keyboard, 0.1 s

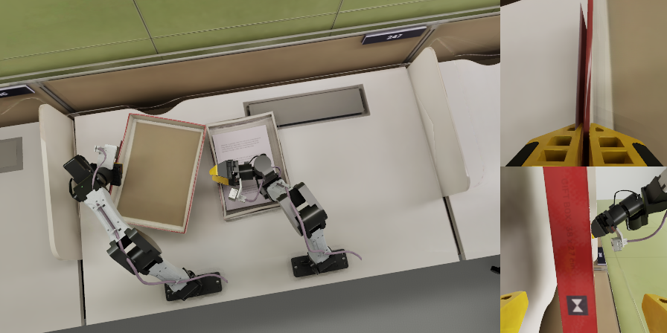R -124 1283 261, -100 1 -10, -1 -100 2, 85. L -467 1283 295, 11 83 55, 99 -1 -17, 2. Camera 1431, 0 98 22, 100 0 0

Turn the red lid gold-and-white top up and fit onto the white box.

R> a6 f5 s2 i1 L> x2
